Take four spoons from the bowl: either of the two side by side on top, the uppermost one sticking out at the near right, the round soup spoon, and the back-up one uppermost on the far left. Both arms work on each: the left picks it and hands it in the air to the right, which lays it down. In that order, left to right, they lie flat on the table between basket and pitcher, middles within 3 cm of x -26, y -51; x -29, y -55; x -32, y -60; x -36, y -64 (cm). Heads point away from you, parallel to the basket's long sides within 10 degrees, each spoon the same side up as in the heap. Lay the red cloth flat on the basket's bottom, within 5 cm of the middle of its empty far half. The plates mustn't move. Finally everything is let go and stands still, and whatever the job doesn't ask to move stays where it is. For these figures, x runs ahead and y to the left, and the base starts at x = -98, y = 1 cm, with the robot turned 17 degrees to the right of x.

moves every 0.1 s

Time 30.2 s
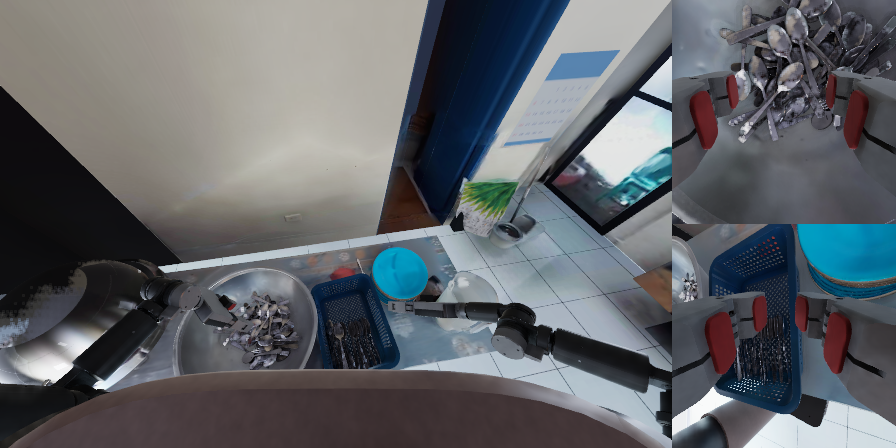C550 R554726333448579533585550515040e634612255 L400738328515598515570501429105e384622254 E500550

R500500500500500500505 L497500499e496499501
L502500499e505500501
L498500499e495499502
L503500499e505500501
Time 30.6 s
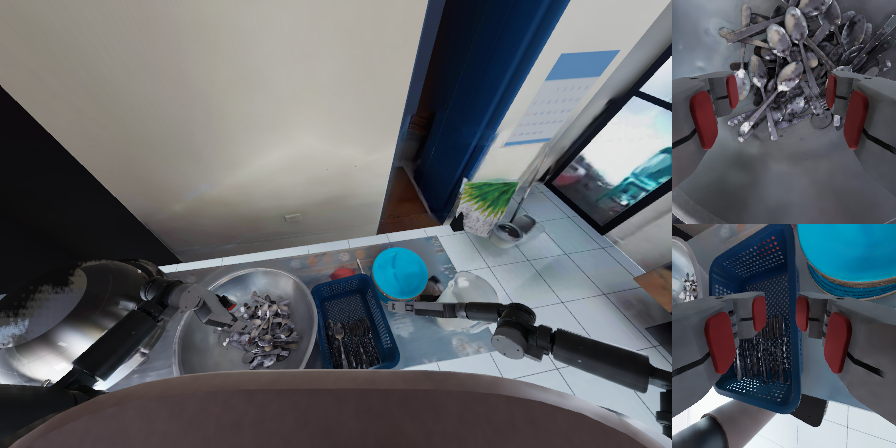C550 R554726333448579533585550515041e634612255 L400738328515598515570500429105e384622254 E500550

L499501498e497499502
Le504500502
L498500500e495499502
L503500500e504500501
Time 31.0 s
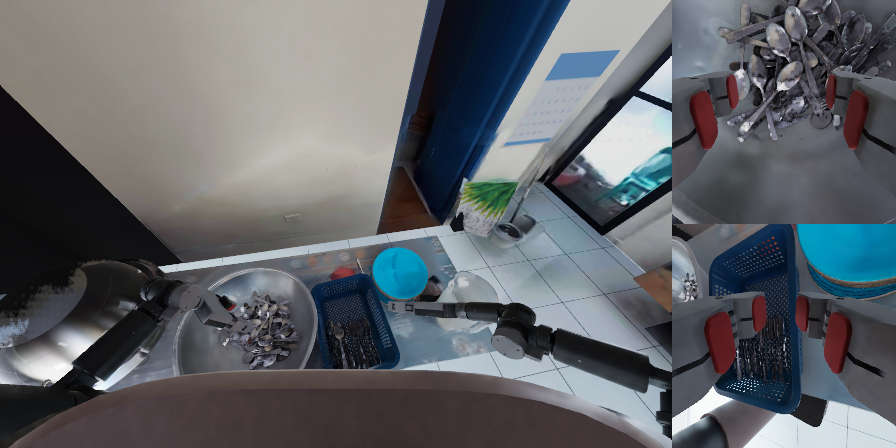C550 R554726333448579533585550515041e634612255 L400739327515598515570500429105e384622254 E500550

L497500499e496499501
L502500500e505500501
L497500499e495499502
L502500501e504500501
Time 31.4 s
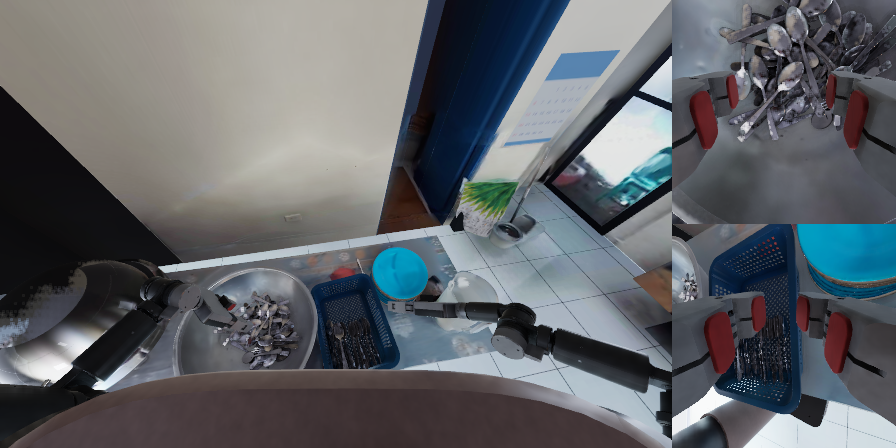C550 R554726333448579533585550515041e634612255 L400738327515598515571500430105e384622254 E500550

L498501499e496499502
L503499501e504500501
L498500499e496499501
L503500500e505500501
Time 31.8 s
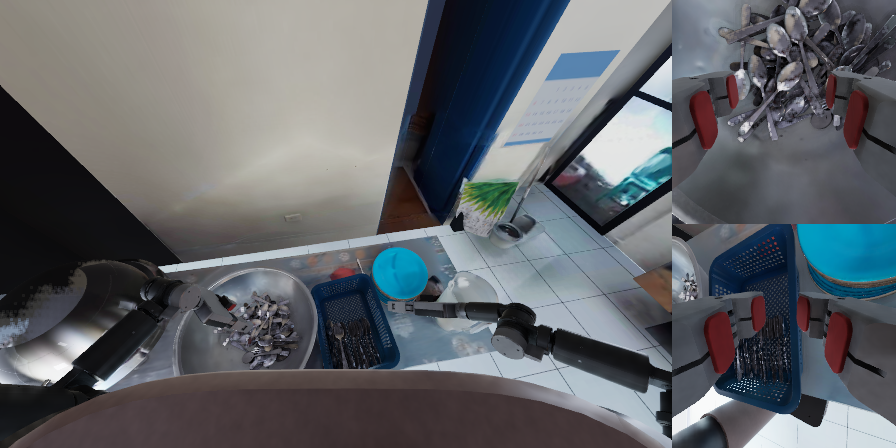C550 R554726333448579533585550515042e634612255 L400738327515598515570500429105e384622254 E500550

L499501498e496499501
L502500500e504500501
L497500499e496499501
L503499501e504500501
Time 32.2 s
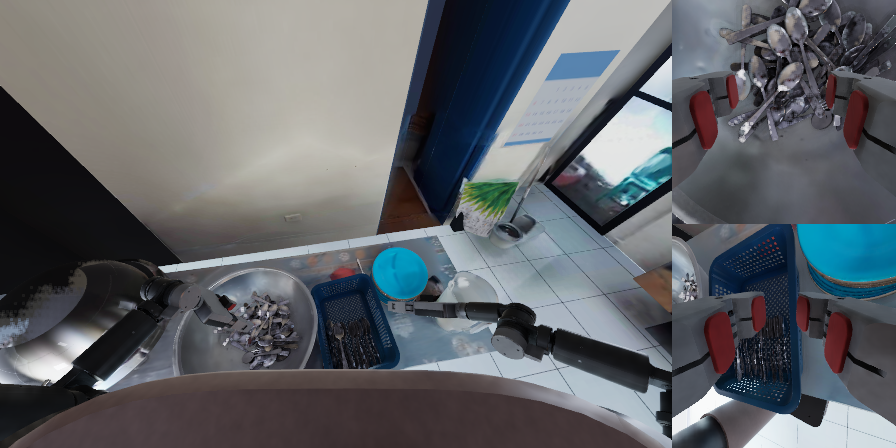C550 R554726333448579533585550515042e634612255 L400738328515598515570501429105e384622254 E500550

L497501499e496499501
L503500500e505500501
L497500498e495499501
L503500500e505500501
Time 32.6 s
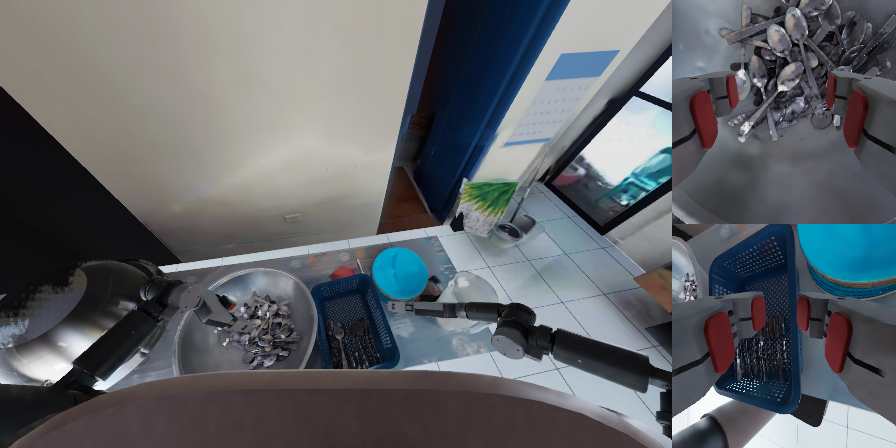C550 R554726333448579533585550515042e634612255 L400738328515598515570501429105e384622254 E500550

L497501499e496499502
Le504500501
L498500499e495499501
L504499501e504500501
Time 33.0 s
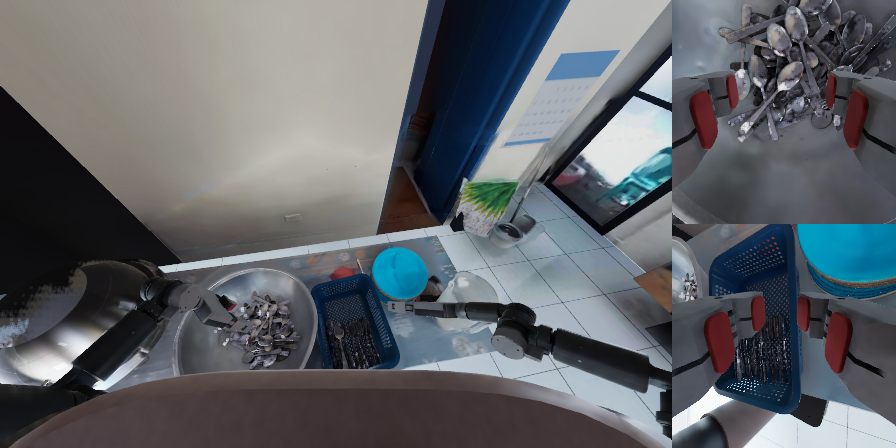C550 R554726333448579533585550515042e634612255 L400738328515598515570500429105e384622254 E500550

L498501498e496499501
L503501499e505500501
Le496499502
R500500500500500500505 L503500500e505500501
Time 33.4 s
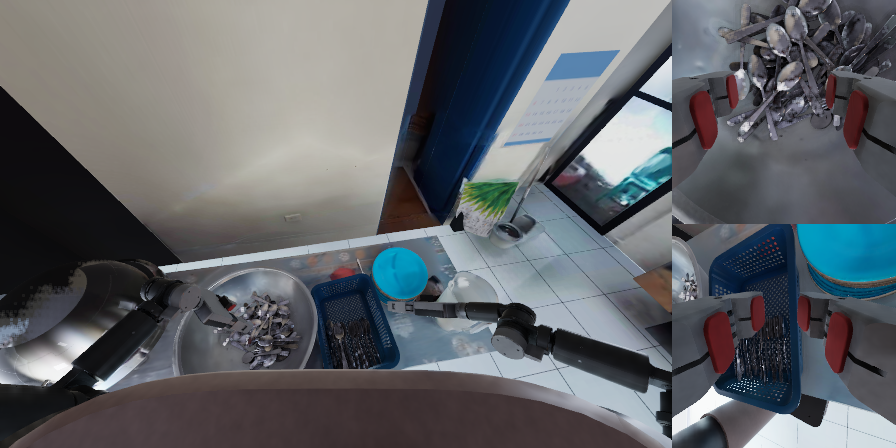C550 R554726333448579533585550515043e634612255 L400739327515598515571500430105e384622254 E500550

L499500498e496499501
L502500500
L496500500
hold
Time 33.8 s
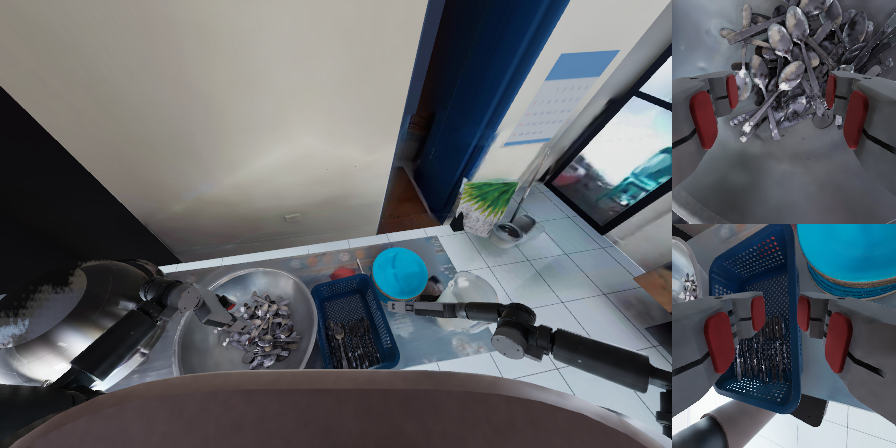C550 R554726333448579533585550515041e634612255 L400738328515598515570500429105e383622254 E500550

hold
hold
R500500500500500500506
hold
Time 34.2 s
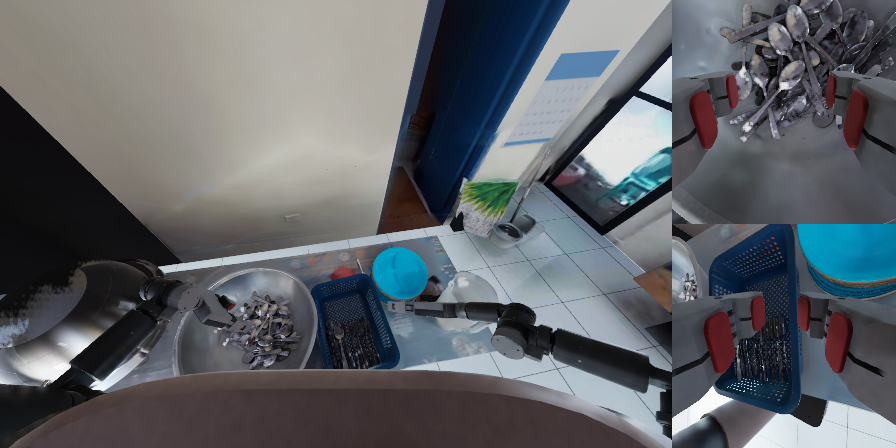C550 R554726333448579533585550515040e634612255 L399738327514598515570501429105e383622254 E500550

hold
hold
hold
hold
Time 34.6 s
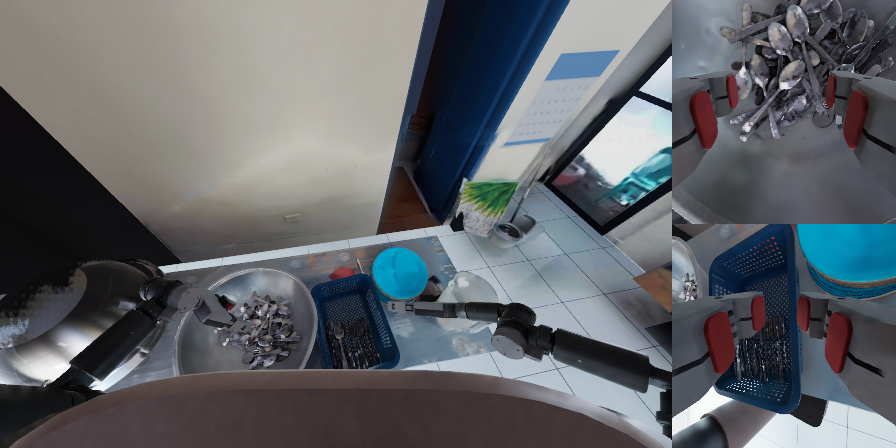C550 R554726333448579533585550515040e634612255 L399738327514598515570501429105e383622254 E500550

hold
hold
hold
hold
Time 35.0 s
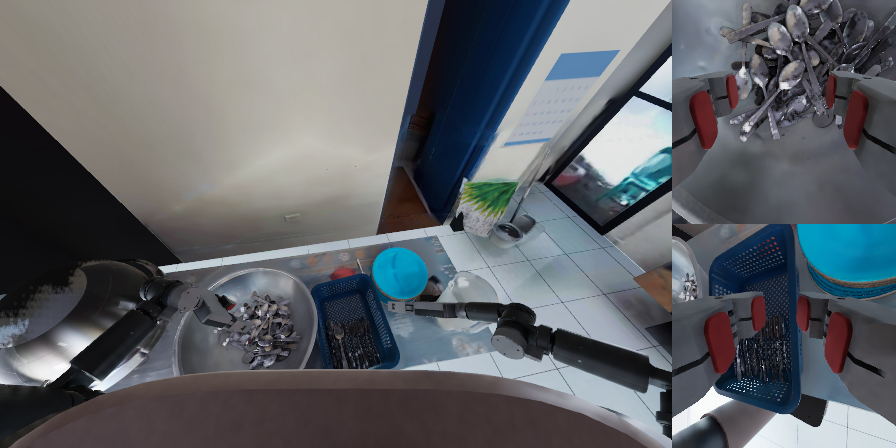C550 R554726333448579533585550515039e634612255 L399738327514598515570500429105e383622254 E500550

hold
hold
hold
hold
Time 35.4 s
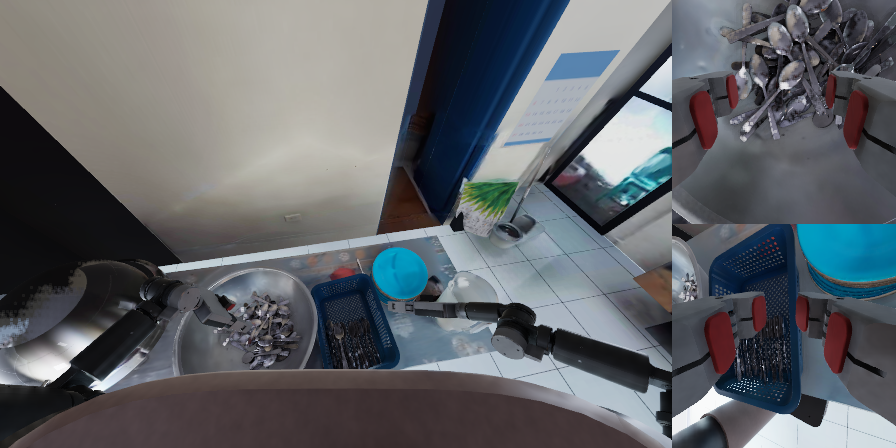C550 R554726333448579533585550515039e634612255 L399738327514598515570500429105e383622254 E500550

hold
R500500500500500500506
hold
hold
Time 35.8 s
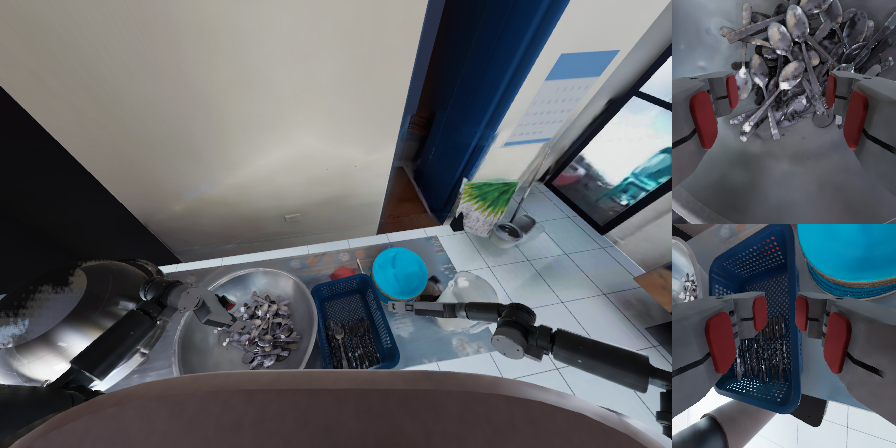C550 R554726333448579534585550515039e634612255 L399738327514598515570500429105e383622254 E500550

hold
hold
hold
hold
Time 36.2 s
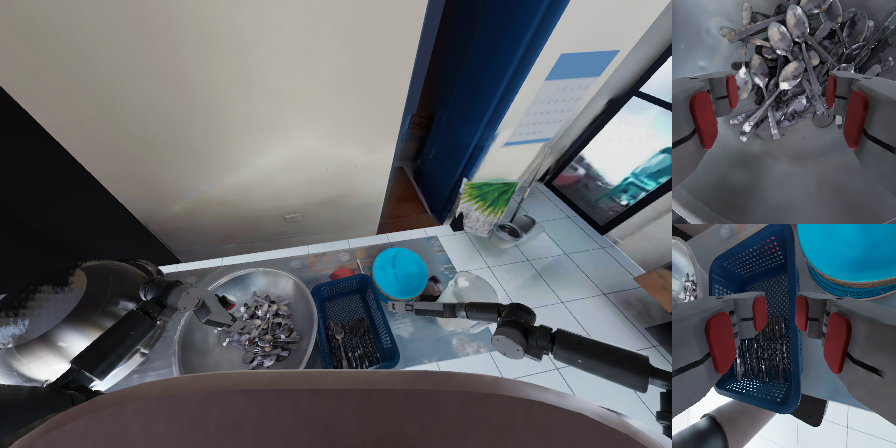C550 R554726333448579533585550515039e634612255 L399738327514598515570500429105e383622254 E500550

hold
hold
hold
hold
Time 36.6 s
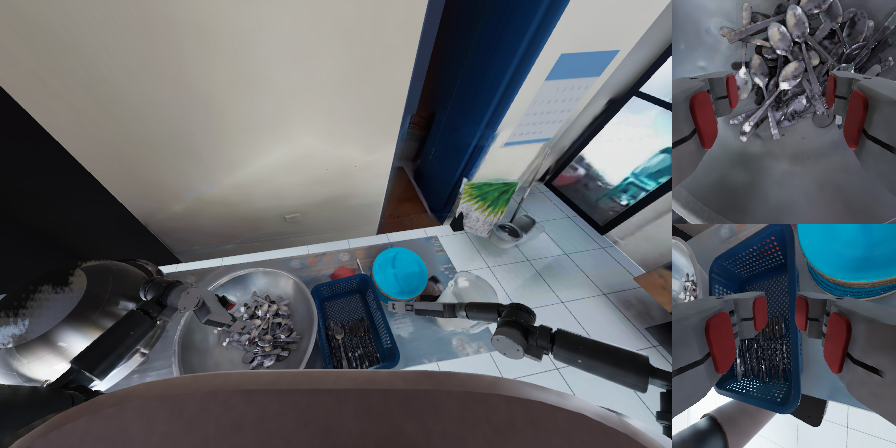C550 R554726333448579533585550515039e634612255 L399738327514598515570500429105e383622254 E500550

hold
hold
hold
hold
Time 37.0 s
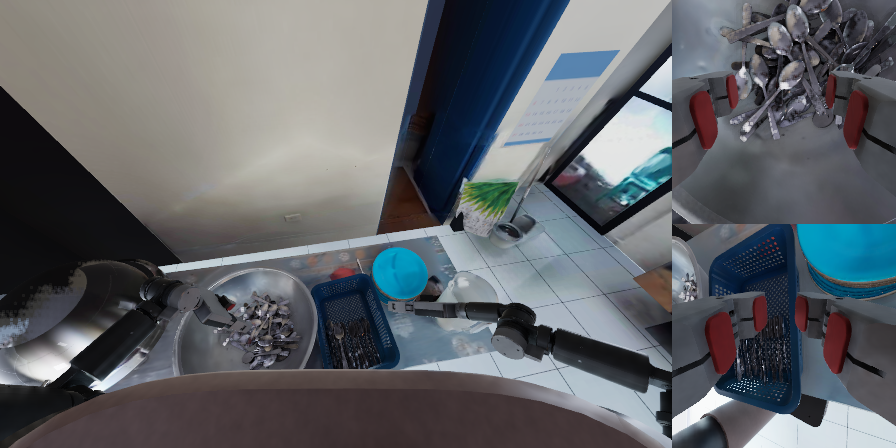C550 R554726333448579534585550515039e634612255 L399738327514598515570500429105e383622254 E500550

hold
hold
hold
hold
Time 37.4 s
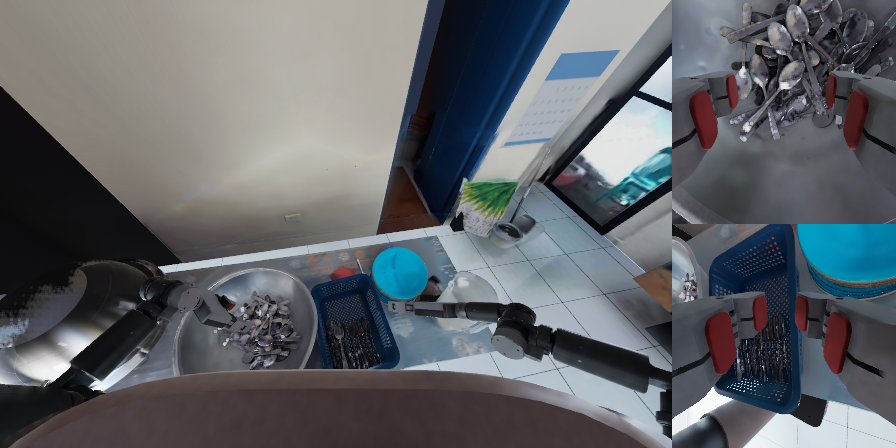C550 R554726333448579534585550515037e634612255 L399738327514598515570500429105e383622254 E500550

hold
hold
hold
hold
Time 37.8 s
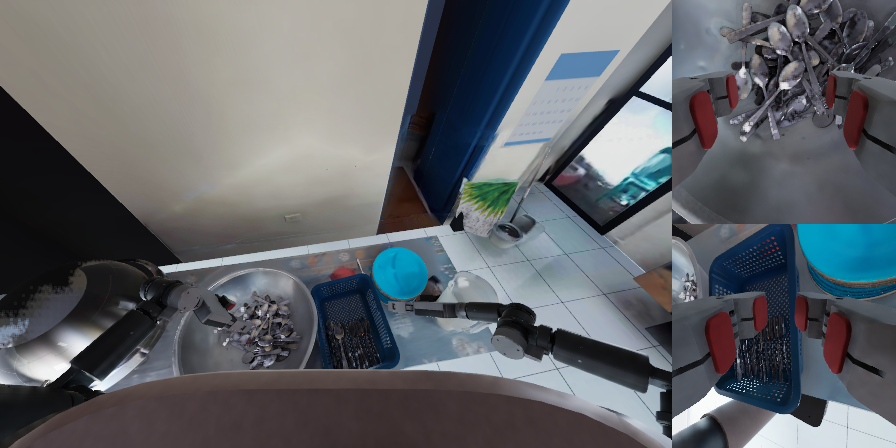C550 R554726333448579534585550515040e634612255 L399738327514598515570500429105e383622254 E500550

R500500500500500500505
hold
hold
hold
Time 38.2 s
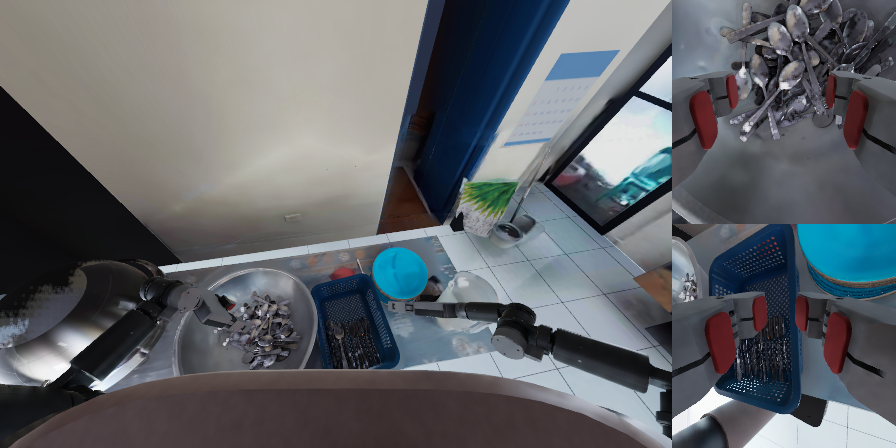C550 R554726333448579534585550515040e634612255 L399738327514598515570500429105e383622254 E500550

R499500500500500500505
hold
hold
hold
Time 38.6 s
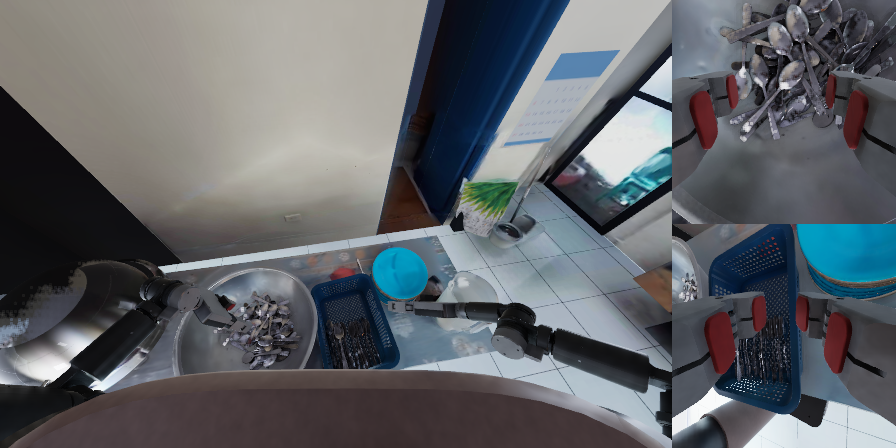C550 R554726333448579534586550515041e634612255 L399738327514598515570500429105e383622254 E500550

hold
hold
hold
hold
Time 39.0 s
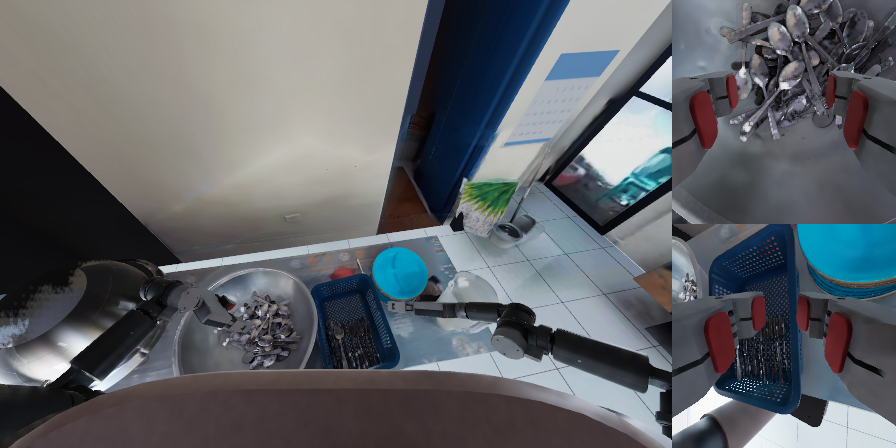C550 R554726333448579534586550515042e634612255 L399738327514598515570500429105e383622254 E500550

hold
hold
hold
hold
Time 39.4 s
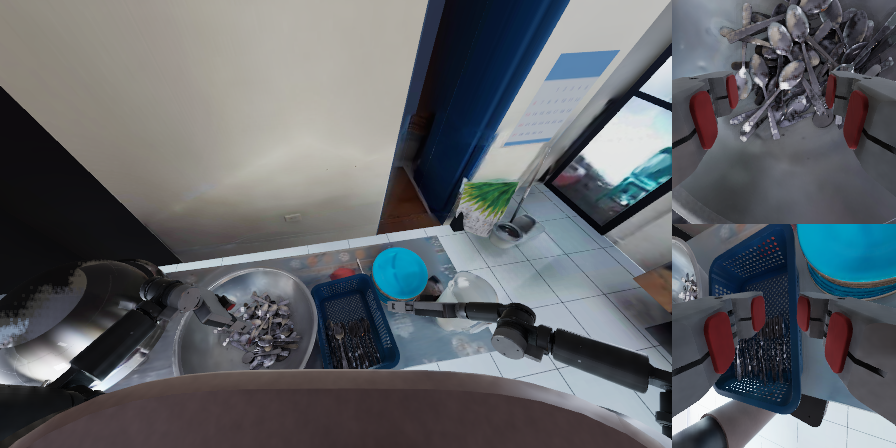C550 R554726333448579534586550515042e634612255 L399738327514598515570500429105e383622254 E500550

hold
hold
hold
hold
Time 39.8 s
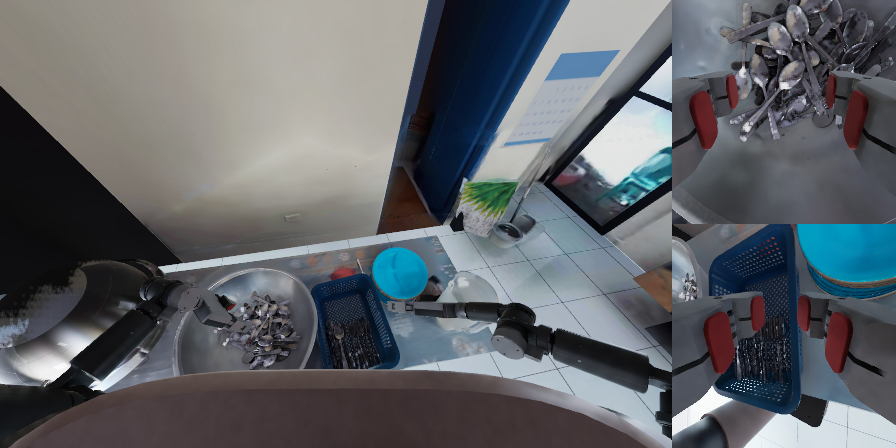C550 R554726333448579534586550515043e634612255 L399738327514598515570500429105e383622254 E500550

hold
hold
hold
hold
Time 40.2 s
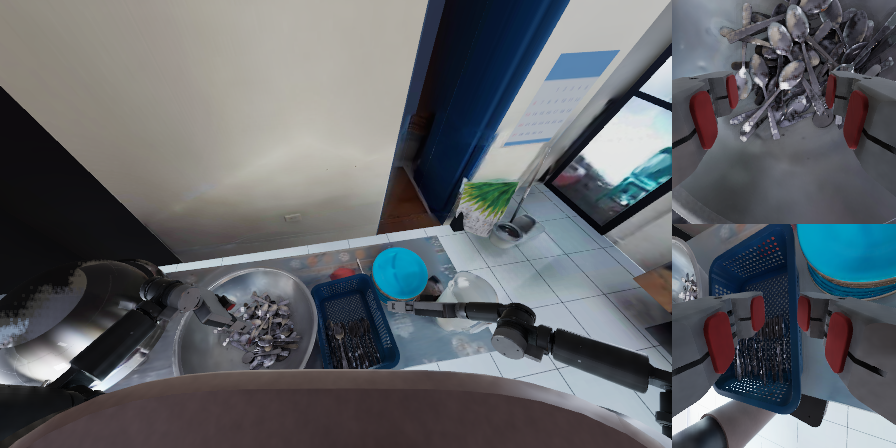C550 R554726333448579534586550515042e634612255 L399738327514598515570500429105e383622254 E500550

hold
hold
hold
hold
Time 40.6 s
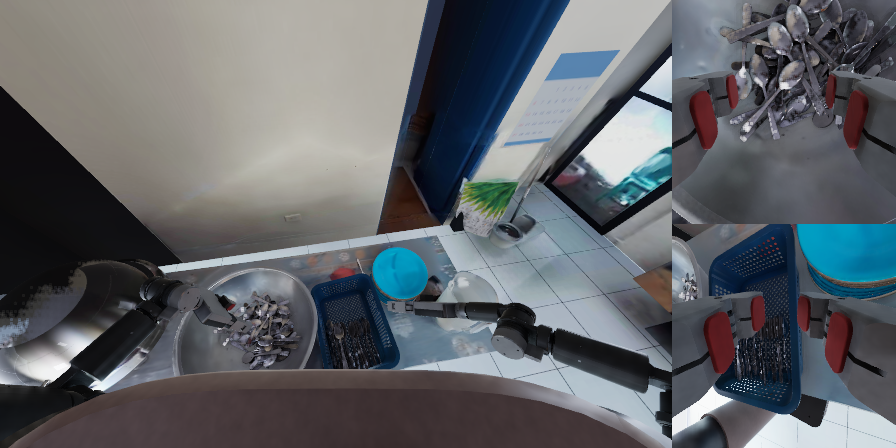C550 R554726333448579534586550515042e634612255 L399738327514598515570500429105e383622254 E500550

hold
hold
hold
hold
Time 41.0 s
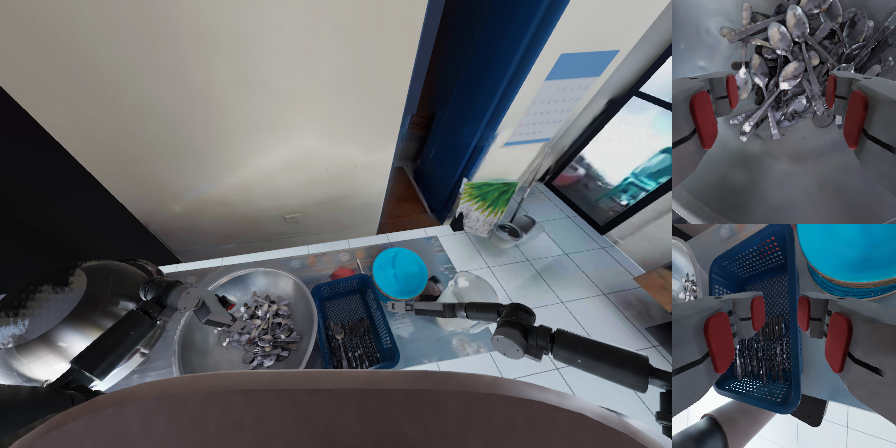C550 R554726333448579534586550515043e634612255 L399738327514598515570500429105e383622254 E500550

hold
hold
R501500500500500500505
hold
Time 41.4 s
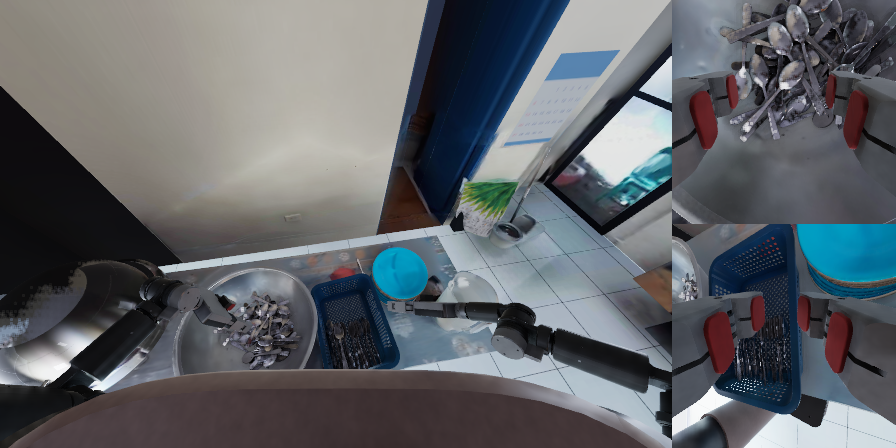C550 R554726333448579534586550515042e634612255 L399738327514598515570500429105e383622254 E500550

hold
hold
hold
hold
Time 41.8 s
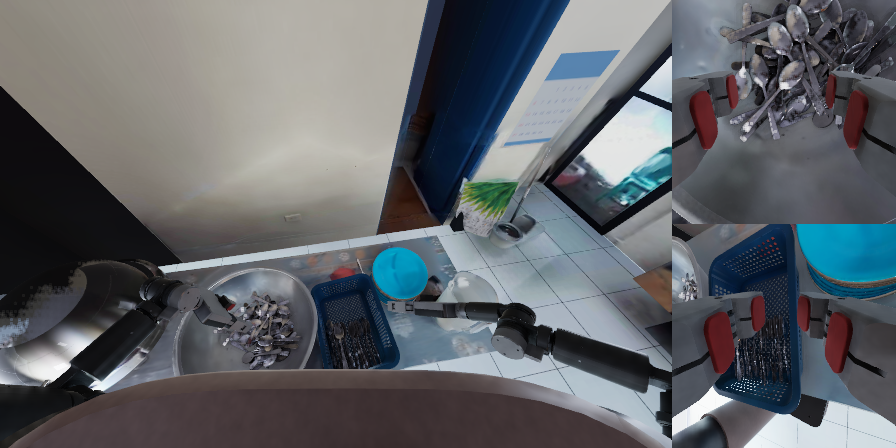C550 R554726333448579534586550515043e634612255 L399738327514598515570500429105e383622254 E500550

hold
hold
hold
hold
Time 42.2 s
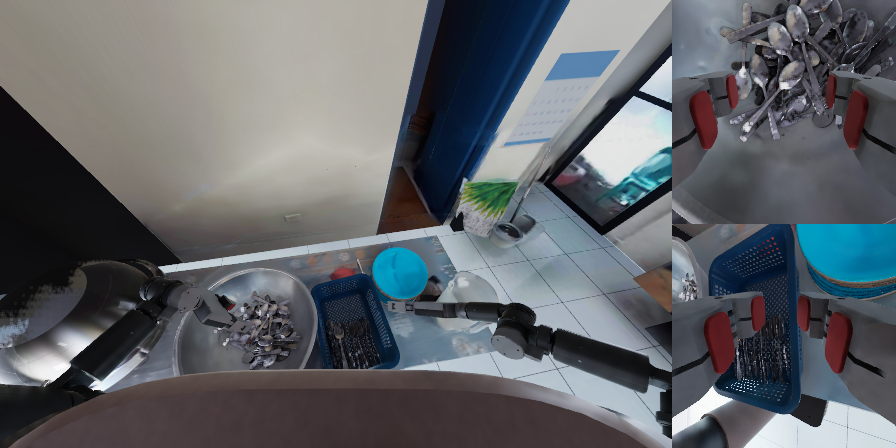C550 R554726333448579534586550515042e634612255 L399738327514598515570500429105e383622254 E500550

hold
hold
hold
hold
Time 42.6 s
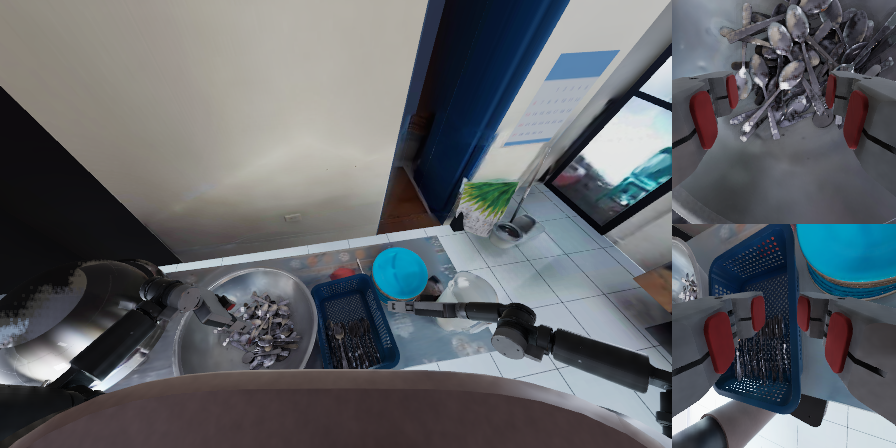C550 R554726333448579534586550515041e634612255 L399738327514598515570500429105e383622253 E500550

R504503498498499497495 L496503499502502502460
R509505495496498495500 L491506497504504503460
R510505496496498494507 L490507495504505503476
R510506495496498494500 L489507495504505503476
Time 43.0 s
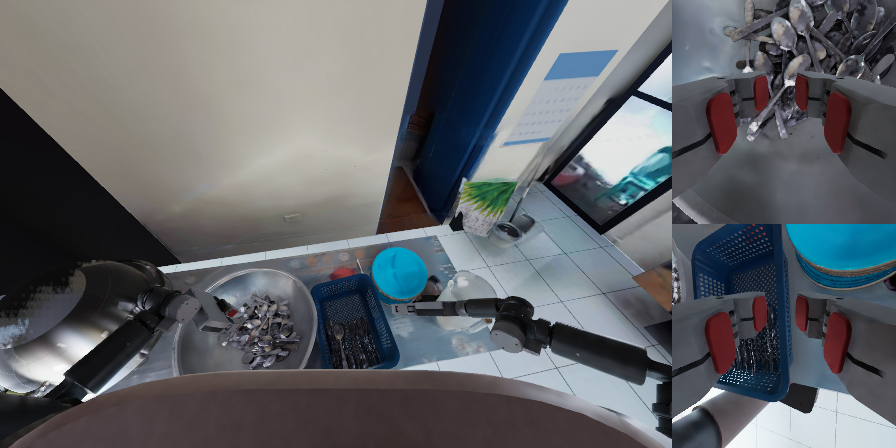C550 R558729331454584528589544514036e634611258 L396741327512597520566507425036e382623249 E500550

R509504496497498495500 L490506495504505502500
R509504496497498494500 L490506495504505502500
R510506495496497494500e492504504 L489507496505505503508
R509505496496497494500e490504505 L489507495505505503500
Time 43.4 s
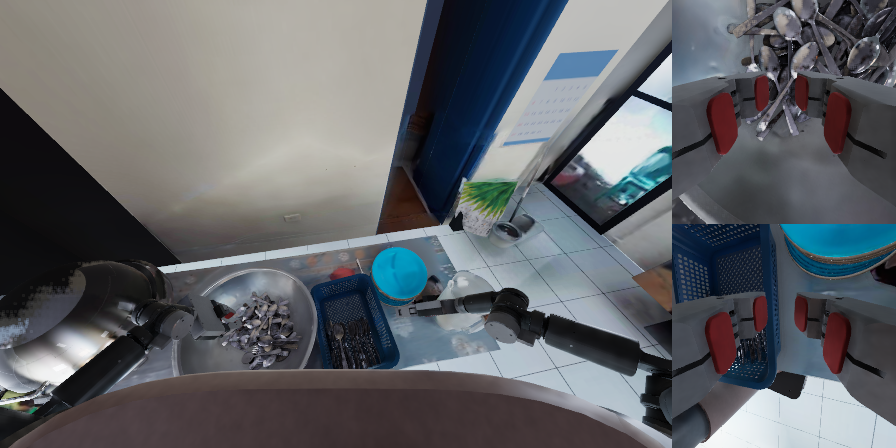C550 R563731328461590521592537516035e632611260 L392743325510596526560515421032e379623242 E500550

R509505496496499494500 L489507494504505503500
R508505496497498494505 L490506495504505503507
R508505496497498495500 L490507495504505503506
R509506495496498494500 L489507495504505503500
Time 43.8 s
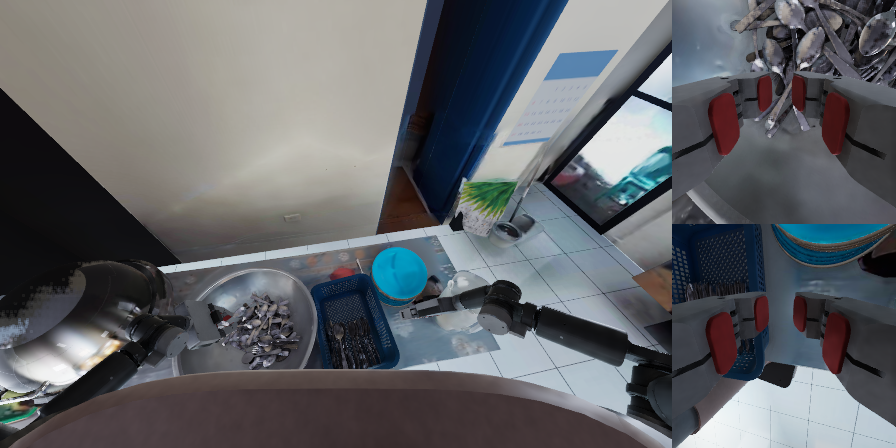C550 R567734326469594515594529516034e628611264 L388746324509594532553523418032e378623236 E500550

R511506495496498494500 L489507495504505503506
R509505496496498494505e486504507 L489507495505505503500
R509505496496498494500e485505505 L490507495504504502500
R505507497496499495500 L490507495504504502500
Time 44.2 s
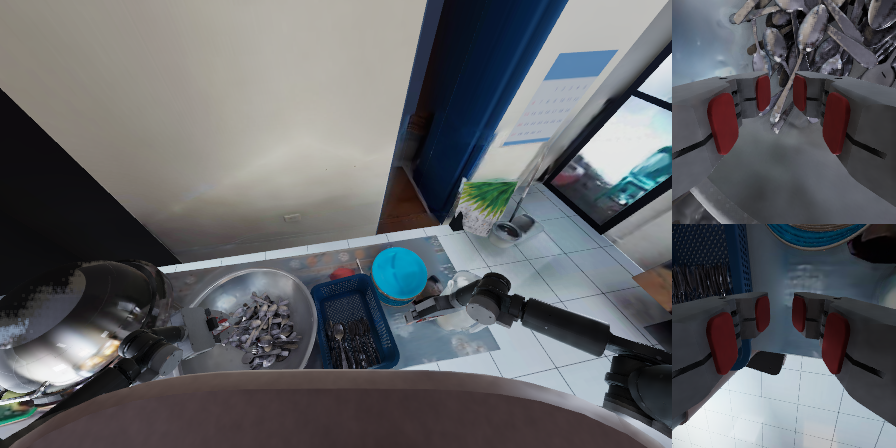C550 R571736323476597509596522517031e624612267 L385748323508593537547529416032e376623232 E500550

R507509497496498495507 L489506496505505503507
R506510498496498495500 L490506495504505503500
R507510498495499494500 L489507495504505503500
R506510498495498495506 L489507496504505503507
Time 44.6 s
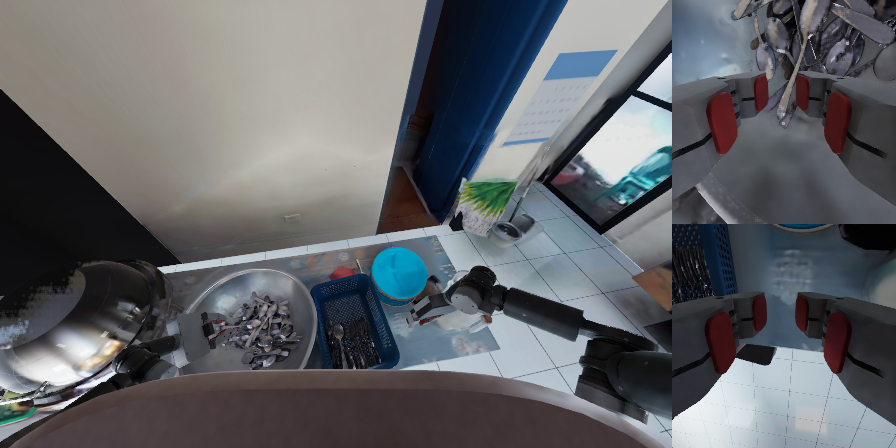C550 R575741322485599500597515519038e615611274 L380751322507590543538538416035e375622228 E500550

R504511499496499496500 L490506495504504502500
R502512500496500496500e469497515 L491505496504504502500
R501512500496499496500 L491505496503504502507
R500512500496499497500 L492505496503504502500
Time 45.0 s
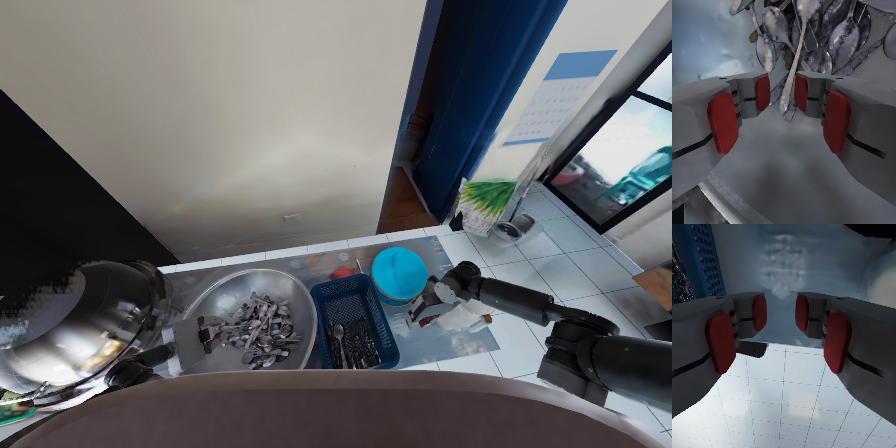C550 R577747321491599494598510519036e603609281 L376753320507587548531544416030e374623226 E500550

R501512500495499497500 L491505496503504503500
R500510500496500497500e469500519 L492505496503503502509
R499511503497500497506 L494507497503502501500
R501511502497499497500 L495507497502502502500
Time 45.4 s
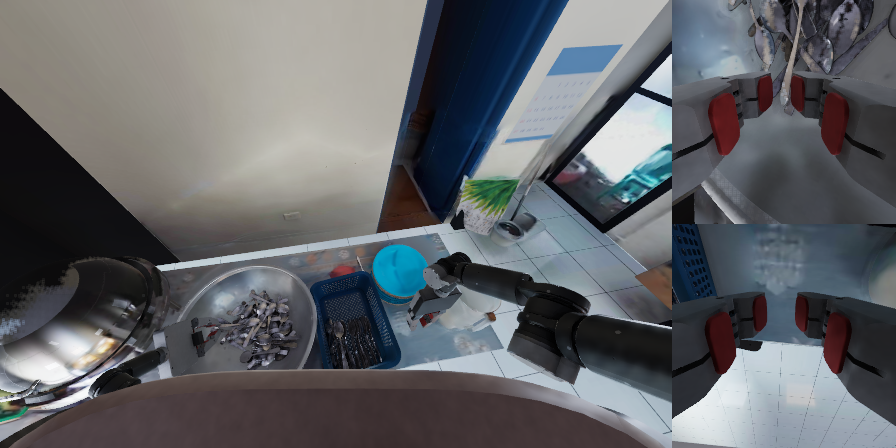C550 R581739317496599488598506520035e595597284 L377743315507585552527548417032e375615215 E500550

R501511501497500498500 L496505500502503501507
R501511501497500498500 L495505497502502501500
R501510501498500498500 L495505497502502501500
R500509502498500499500 L496506497501502501505
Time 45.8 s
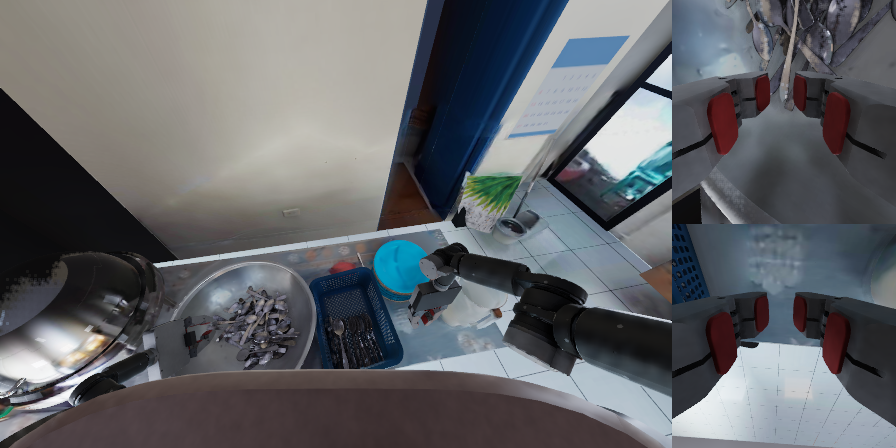C550 R583737318499599484598504519034e593597288 L376739316508584554522551417035e372616212 E500550

R500508501498499499500 L496504498501502501506
R501507501498499499505 L497504499
R500506501498500499500 L497504499501501501500
R500507502 L497504499502501501507
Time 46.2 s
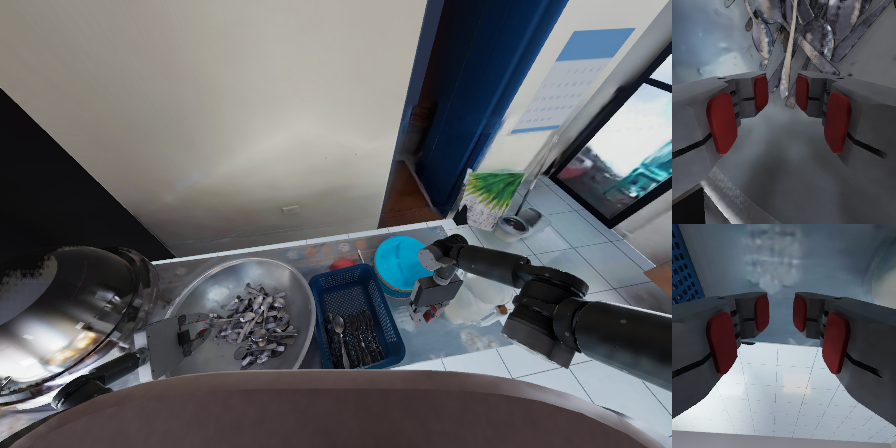C551 R582732318500598482598503520035e591594290 L374732315507583555521553418035e368612207 E500550

R500507501499500499500 L498504498e500504496
R500504500 L498502498500501501500
R500505502 L498504499501502501510e498505498
R500504500499500499500 L498502499
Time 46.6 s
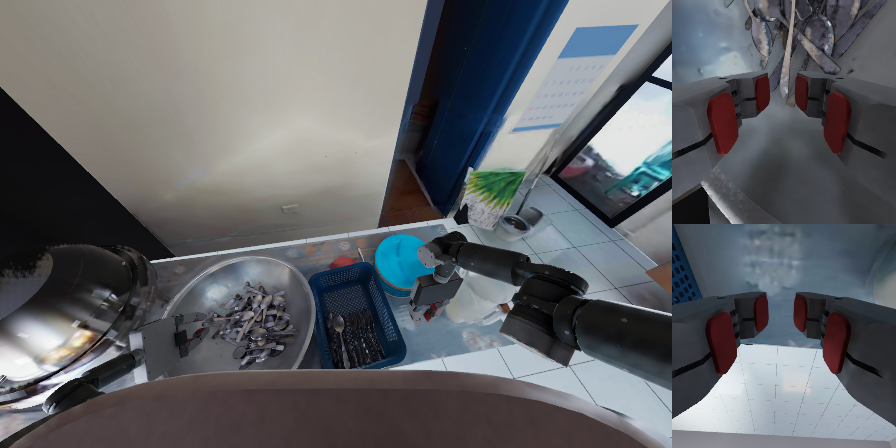C551 R583729319502598481598502520037e592593291 L374728314507582557519554418031e368610205 E500550

R501504500498500499505 L497502499
R499505502 L498503500500501501508
R500503501
R500504501500500499500 L499503499e499504497
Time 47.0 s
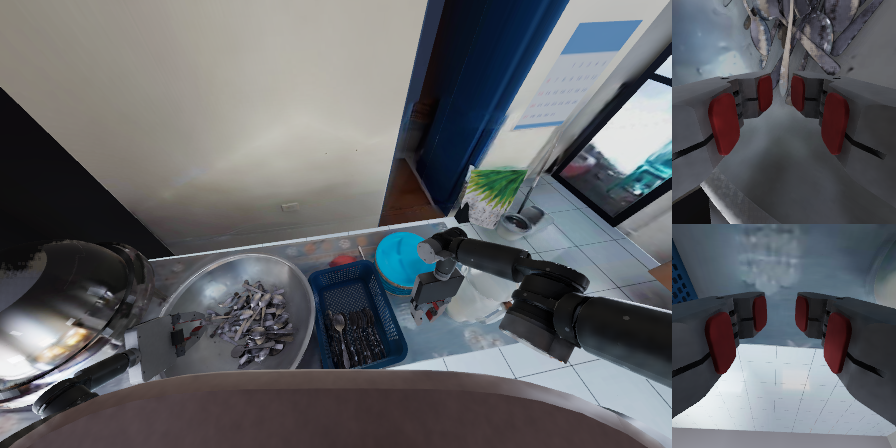C551 R583726314502598479598502520038e591591287 L373724309508582557518555418027e365608199 E500550

R500502500 L498502499501500500507
R500503500499500499500 L499501500501501500505
R500503500 L499501499
R500505502499500500506 L498503499
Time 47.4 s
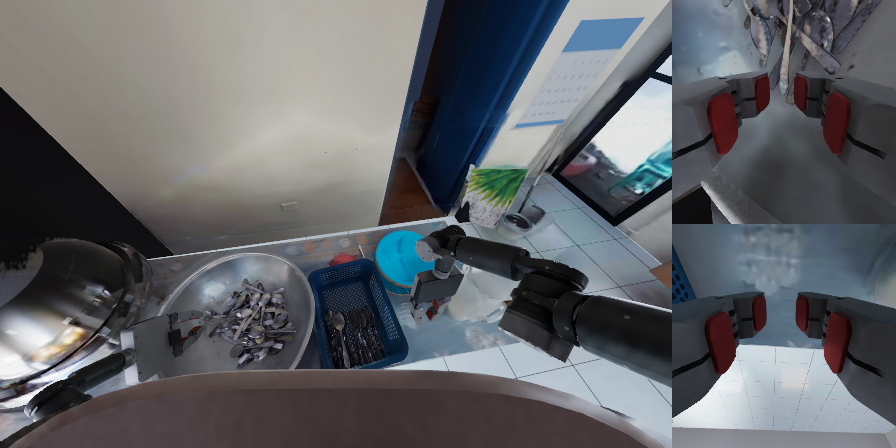C551 R579725316504598479598501520039e586590290 L369722313508582557517556419034e360607202 E500550

R500503500 L498502499501500501505
R500504501499500499500 L499503499e501505496
R500503500 L499502499
R499503501 L499502500500501500508
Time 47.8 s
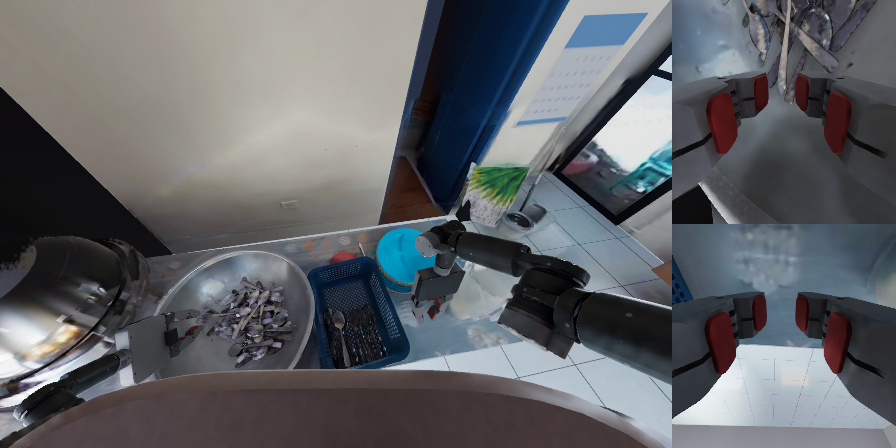C551 R582718312505597477598500520037e588585287 L370715308508581558517556419036e361601196 E500550

hold
Le505498501
R500501500500500500505 L500500500500500500509e505498500
hold
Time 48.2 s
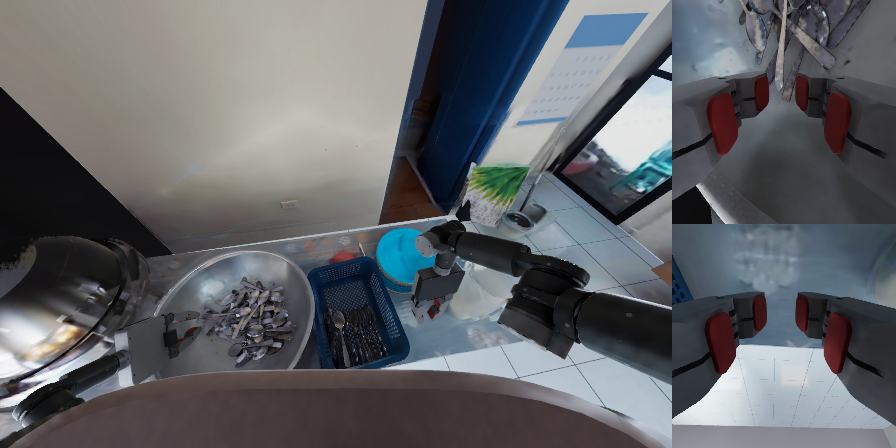C551 R581718312505597477598500520038e588585287 L370715307508582557516556419036e361601196 E500550

hold
L500501500500500500507
R500501500500500500505
hold
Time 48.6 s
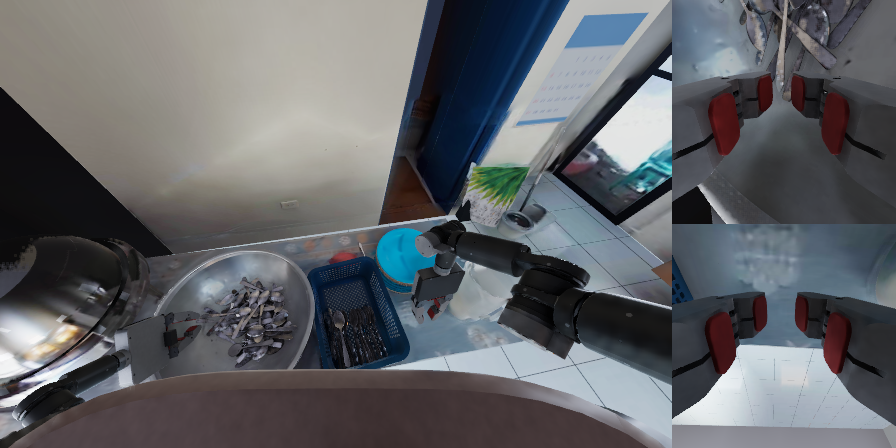C551 R581718312505597477598500520038e588585287 L370715308508582557516556419027e361601196 E500550

L500500500500500500507
R500500501500500500505
hold
L500501500500500500506
